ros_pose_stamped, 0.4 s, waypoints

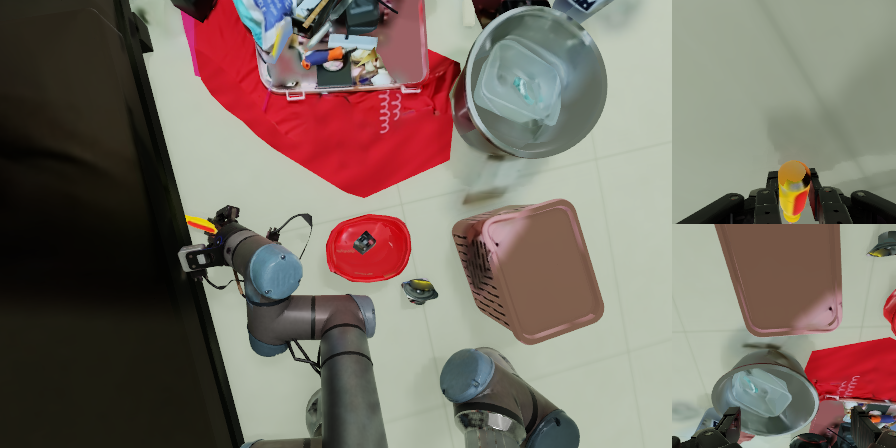R 371 -283 413, 49 -4 -87, 3 100 -3, 87. L 535 398 17, 31 57 -76, -88 48 0, 26. Camera 521 153 654, -6 -7 -100, -20 -98 8
right_pose: {position: {x: 0.3710, y: -0.2829, z: 0.4128}, orientation: {x: 0.009, y: 0.967, z: -0.019, w: 0.254}}
right_gripper: {position: 0.0872}
left_pose: {position: {x: 0.5349, y: 0.3981, z: 0.0171}, orientation: {x: -0.480, y: 0.806, z: 0.176, w: 0.298}}
left_gripper: {position: 0.0260}

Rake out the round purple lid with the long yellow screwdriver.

left_pose: {position: {x: 0.5739, y: 0.4173, z: 0.0169}, orientation: {x: -0.479, y: 0.806, z: 0.176, w: 0.300}}
left_gripper: {position: 0.0003}
